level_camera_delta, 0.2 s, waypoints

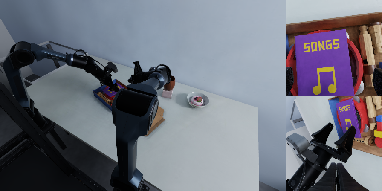R -63 437 594, -61 54 58, 16 81 -57, 0. L -192 563 717, 34 87 37, 62 8 -78, 95. Camera 657, 0 67 74, 100 0 0

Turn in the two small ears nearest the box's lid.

R509518523505491486501 L504489476499513507499
